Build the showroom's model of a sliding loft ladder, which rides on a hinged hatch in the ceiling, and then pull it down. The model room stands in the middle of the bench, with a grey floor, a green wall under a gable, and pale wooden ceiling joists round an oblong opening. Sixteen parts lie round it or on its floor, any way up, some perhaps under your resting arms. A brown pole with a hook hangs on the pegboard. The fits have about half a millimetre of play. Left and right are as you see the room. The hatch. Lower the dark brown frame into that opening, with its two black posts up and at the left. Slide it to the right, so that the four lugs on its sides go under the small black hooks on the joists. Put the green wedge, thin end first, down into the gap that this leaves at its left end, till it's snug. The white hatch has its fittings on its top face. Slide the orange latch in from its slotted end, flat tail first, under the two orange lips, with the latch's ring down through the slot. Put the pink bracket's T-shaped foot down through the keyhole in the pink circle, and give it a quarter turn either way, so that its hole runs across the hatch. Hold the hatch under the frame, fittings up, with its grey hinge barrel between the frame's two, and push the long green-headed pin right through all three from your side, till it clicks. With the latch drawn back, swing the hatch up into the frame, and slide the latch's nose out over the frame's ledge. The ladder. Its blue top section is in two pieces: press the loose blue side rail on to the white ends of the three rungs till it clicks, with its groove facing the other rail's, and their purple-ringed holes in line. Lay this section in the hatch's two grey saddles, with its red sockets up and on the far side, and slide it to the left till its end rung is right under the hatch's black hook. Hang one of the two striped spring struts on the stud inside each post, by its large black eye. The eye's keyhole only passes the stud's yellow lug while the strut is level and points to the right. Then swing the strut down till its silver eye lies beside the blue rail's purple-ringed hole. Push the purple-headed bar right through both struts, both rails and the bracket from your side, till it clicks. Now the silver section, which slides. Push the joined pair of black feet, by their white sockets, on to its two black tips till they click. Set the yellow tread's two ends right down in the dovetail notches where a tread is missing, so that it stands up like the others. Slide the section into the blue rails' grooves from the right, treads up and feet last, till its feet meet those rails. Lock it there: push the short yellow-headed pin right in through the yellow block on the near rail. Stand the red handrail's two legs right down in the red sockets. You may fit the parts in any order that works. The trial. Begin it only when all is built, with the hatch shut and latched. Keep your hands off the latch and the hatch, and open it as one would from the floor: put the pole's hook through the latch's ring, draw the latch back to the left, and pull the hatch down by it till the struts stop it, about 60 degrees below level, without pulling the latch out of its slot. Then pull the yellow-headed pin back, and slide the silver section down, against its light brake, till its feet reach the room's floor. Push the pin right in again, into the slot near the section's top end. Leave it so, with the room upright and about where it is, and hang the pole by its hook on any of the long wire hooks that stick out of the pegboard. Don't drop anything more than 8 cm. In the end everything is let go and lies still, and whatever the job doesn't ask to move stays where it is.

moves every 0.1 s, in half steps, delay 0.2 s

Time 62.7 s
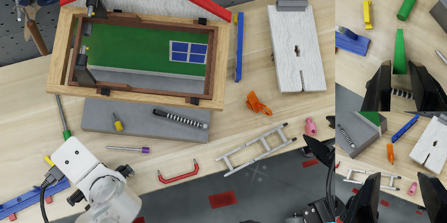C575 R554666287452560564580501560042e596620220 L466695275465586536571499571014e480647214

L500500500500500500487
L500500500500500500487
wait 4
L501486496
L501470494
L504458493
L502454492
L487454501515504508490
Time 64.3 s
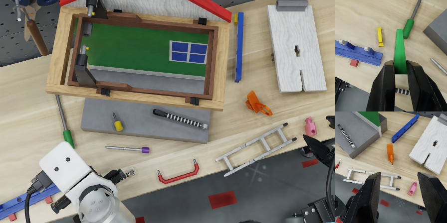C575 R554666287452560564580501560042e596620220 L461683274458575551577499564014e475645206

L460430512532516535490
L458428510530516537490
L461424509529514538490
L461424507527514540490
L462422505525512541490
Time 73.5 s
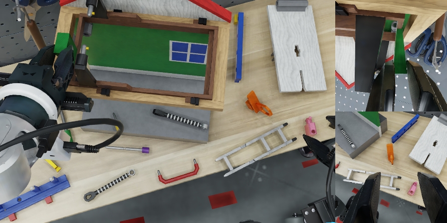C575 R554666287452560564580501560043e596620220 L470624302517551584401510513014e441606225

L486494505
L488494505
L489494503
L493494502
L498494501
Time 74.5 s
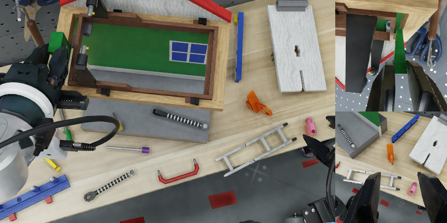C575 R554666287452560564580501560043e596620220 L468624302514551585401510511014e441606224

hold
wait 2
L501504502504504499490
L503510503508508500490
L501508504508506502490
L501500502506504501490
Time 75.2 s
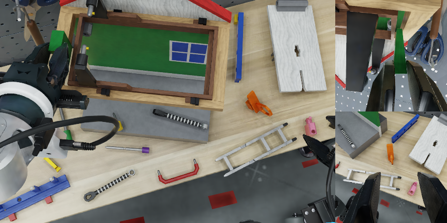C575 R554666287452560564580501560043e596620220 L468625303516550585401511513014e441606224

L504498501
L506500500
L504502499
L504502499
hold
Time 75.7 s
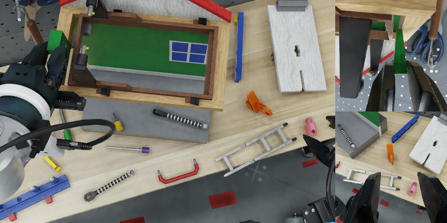C575 R554666287452560564580501560043e596620220 L467625303517548586401510514014e440607223

hold
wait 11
L502508500
L502518500
L502522500
L502522500
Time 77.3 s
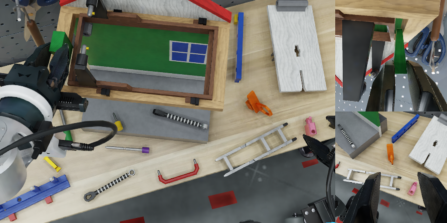C575 R554666287452560564580501560043e596620220 L468626303518547586402510515014e441608223

L502516500
L502516500
L502518499
L502520499
L502514499
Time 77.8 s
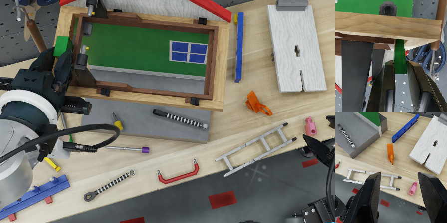C575 R554666287452560564580501560043e596620220 L468630303518547587402510515014e441610223

L502514499
L500510498
L501506496
L501506496
L500506498
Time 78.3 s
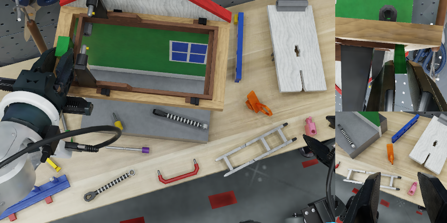C575 R554666287452560564580501560043e596620220 L468630304517546587402509515014e441610223

L500508498
L500506498
L500506498
L500508498
L500506498
L500506498
L500506498
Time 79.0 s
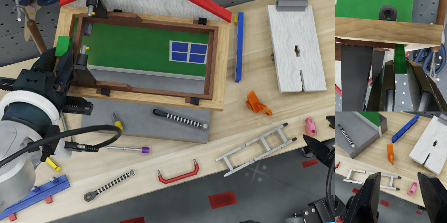C575 R554666287452560564580501560043e596620220 L468630304517546587402509515014e441610223

L501506496
L500506498
L500504498
L500504498
L500504498498500501514
L500504498498500501508
hold
L506492501
L504492501
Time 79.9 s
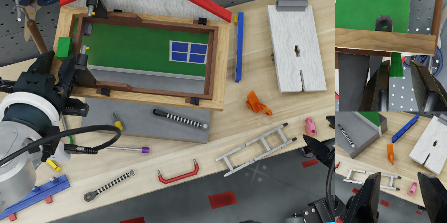C575 R554666287452560564580501560043e596620220 L468632303516549586401508514021e441610223

L504492501
L504492501
L504492501
L502494500
L502494500
L501496502
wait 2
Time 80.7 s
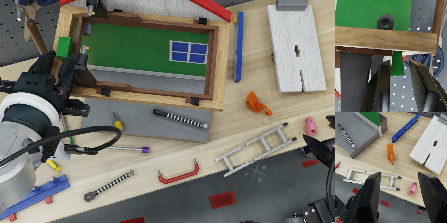C575 R554666287452560564580501560043e596621221 L468631303516548586401509514021e441609222

R516512525500510498500 L499490489
R531522547499520496500 L496484474
R544532563498526493500 L494480466
R537530542495520495500 L490486475
R536534544495522497500 L486482476
R536534554494526499500 L483482471
R539538566492532498500 L482480465
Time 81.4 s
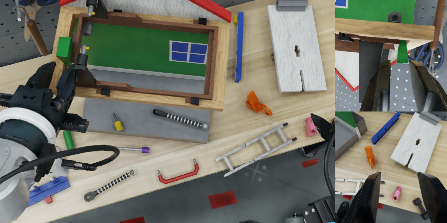C575 R561671297463562569588498548043e593625226 L469628297520548586402511517020e440605216

R529530540492522498500 L487478480
R521534540487522501500 L486486490502492492500
R515536553486526505500 L485500492501484482500
R512536559486526505500 L482514489495482478500
R501542554480526505500 L480512489496480476500
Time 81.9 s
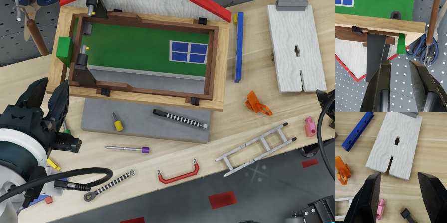C575 R565677310476565572595502531043e588631236 L468626291520548585402517514020e440601210

R484542556475524508500 L478514488494478476500
R477536548477520509500 L478518488493480478500
R466530535473516508500 L480516491495480480500
R449522530473512510500 L480520491493480480500
R432518532470508511500 L480522489491480477500
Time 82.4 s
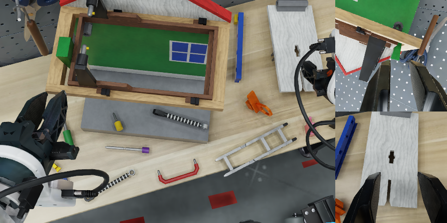C575 R562684321484574565599510513043e578635250 L466628289520545587407537502020e441607206

R458514518480504507500 L479526486488478472505
R484508504489502501500 L477530484486476467505
R496500501 L477532484487474464506
R492494506 L475534483487474462500
R490492506 L476536481485472461505
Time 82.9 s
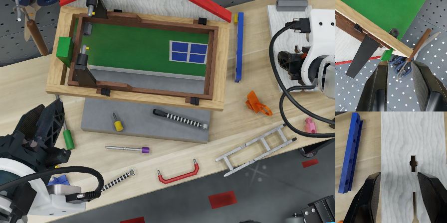C575 R554687324483581556598516507043e571634259 L465631286519545587418556490025e443611202

R492492506 L476536481485474463500
R492492506 L478536480485474463500
R494492507 L481538479483474463500
R497494505 L481540479483474461505
R499498504 L483540477483474461505
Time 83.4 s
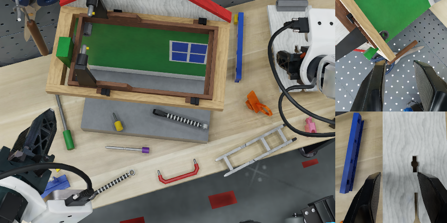C575 R553687325482581556598516507043e571634260 L462636284518544588442577473030e446617197

L484542475483474461505
L486540476483476461500
L488540474483476461500
L488540472483476461500
L491540471483476461505
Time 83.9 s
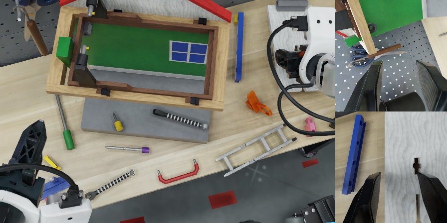C575 R553687325482581556598517508043e570634260 L459640280515544588474588460037e450621193

L493540471483478461505
L495540472481478460505
L495540470481476460500
L495540470481476460500
L500538469483478461500
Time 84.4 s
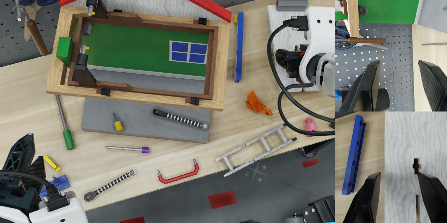C575 R553687325482581556598517508043e570634260 L456645276511546588510588453043e455624189

L502536469483478461500
L502536469483478461500
L504536470483478461500
L504536468483480461500
L506534468484480459500
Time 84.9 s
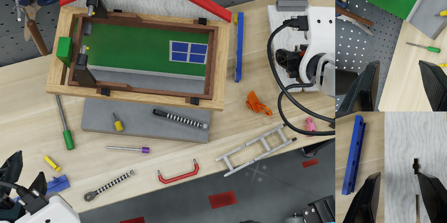C575 R553687325482581556598517508043e570634260 L454651271507550587548574454043e460627185

L506534468484478459500
L508534469484478459500
L508534467484480459500
L510534469484480459500
L510534469484480459500
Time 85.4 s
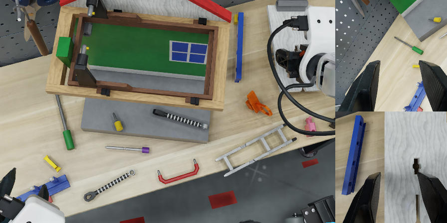C575 R553687325482581556598517508043e570634260 L452656267505554584576553462043e465629184

L512534470484480459500
L513532472486480459500
L514524479488488472500
L515522481490490475500
L517520482492492475500
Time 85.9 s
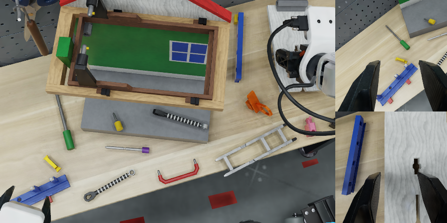C575 R553687325482581556598517508043e570634260 L451661262504558581593527475043e469631183

L517520482491490471500
L517522484491490471500
L515524483491488469500
L515524481491488469500
L515518483493494480500
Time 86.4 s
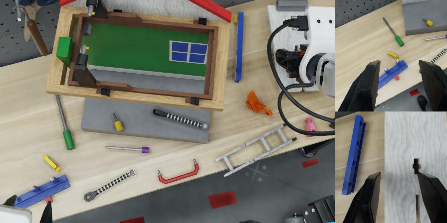C575 R553687325482581556598517508043e570634260 L452664261506559580599510486043e471633183

L516512487495500488500
L515510491495504495500
L515508491495506495500
L515508491495506497500
L515508491497506497500
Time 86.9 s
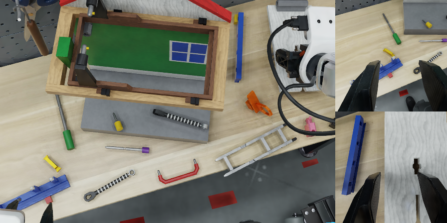C575 R553687325482581556598517508043e570634260 L452665260506560579600502491043e472634184

L512506495497506497500
L509504498
L505502497
L502502499
hold
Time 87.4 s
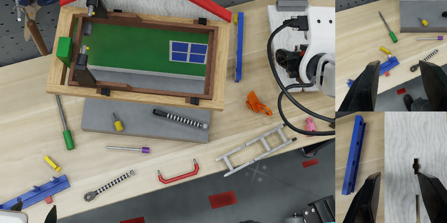C575 R553687325482581556598517508043e570634260 L453666259509561579599500488043e472633183

hold
hold
R499504504
R498510510502500499500
R498514514505500497500
R499518512
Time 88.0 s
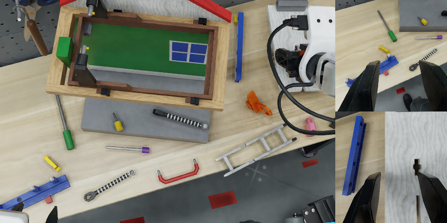C575 R553687326482581556598517508043e570633261 L453666259509562578599500488043e472633183

R500514506
R499514506
R495514505
R497512503
R497514503
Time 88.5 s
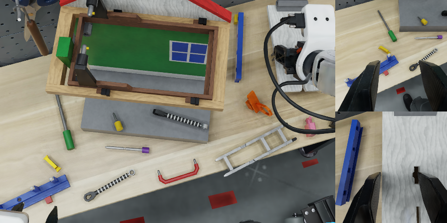C575 R552689329482580558598516508043e567633263 L453666259509562578599500488043e472633183

R495514505
R495512505
R499510498
R499506498
R499504498
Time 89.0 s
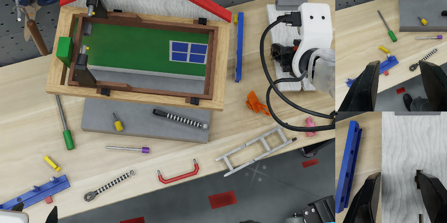C575 R552691330483579558598516507043e565631265 L453666259509562578599500488043e472633183

R499504496
R499504496
R497504497
R499504496
R499504496
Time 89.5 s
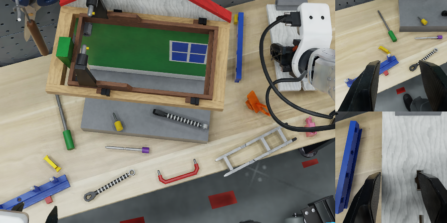C575 R552691330483579558598516508043e565631265 L453666259509562578599500488043e472633183

R499502498
R499502498
R499504498
hold
hold
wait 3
